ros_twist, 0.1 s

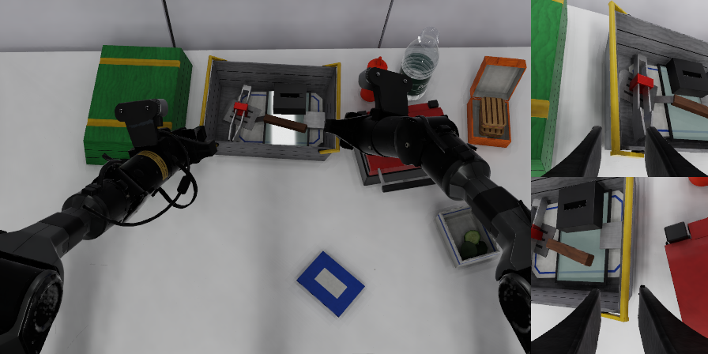R 478 -113 118, 53 32 -79, -1 -93 -38, 25. L 479 143 107, 74 -33 -58, -12 -92 38, 27. Camera 17 24 924, 43 0 -90, 0 -100 0

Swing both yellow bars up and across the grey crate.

right_twist: {linear: {x: 0.057, y: 0.032, z: -0.104}, angular: {x: 0.00, y: 0.00, z: 0.00}}
right_gripper: {position: 0.024}
left_twist: {linear: {x: 0.079, y: -0.025, z: -0.075}, angular: {x: 0.00, y: 0.00, z: 0.00}}
left_gripper: {position: 0.024}
